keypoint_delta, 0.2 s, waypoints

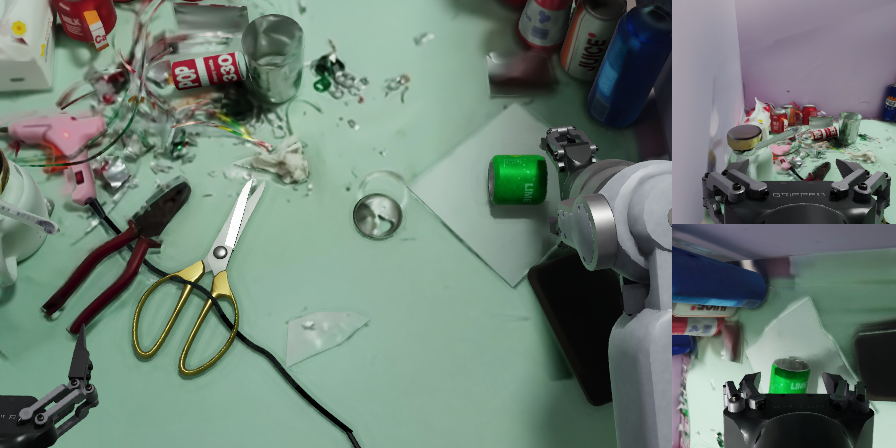R 222 954 504, -7 84 54, 13 55 -83, 73. L -269 841 307, 1 26 96, 100 2 -1, 102. Camera 1017, 0 90 43, 100 0 0

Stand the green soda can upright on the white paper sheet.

R490495506486502498469502485
